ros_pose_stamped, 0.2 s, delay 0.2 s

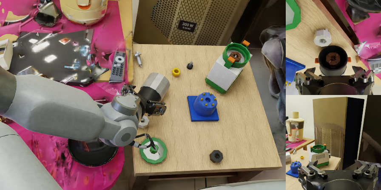R 304 -467 261, 90 35 -27, 37 -93 2, 97. L 487 31 53, 64 -42 -65, 55 83 1, 95. Camera 3 205 869, 50 -16 -85, -9 -99 14
right_pose: {position: {x: 0.3040, y: -0.4675, z: 0.2613}, orientation: {x: -0.780, y: -0.157, z: -0.597, w: 0.105}}
right_gripper: {position: 0.0966}
left_pose: {position: {x: 0.4866, y: 0.0313, z: 0.0532}, orientation: {x: 0.263, y: 0.869, z: -0.119, w: 0.402}}
left_gripper: {position: 0.0955}

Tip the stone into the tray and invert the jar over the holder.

left_pose: {position: {x: 0.4985, y: 0.0230, z: 0.0455}, orientation: {x: 0.262, y: 0.868, z: -0.121, w: 0.404}}
left_gripper: {position: 0.0964}
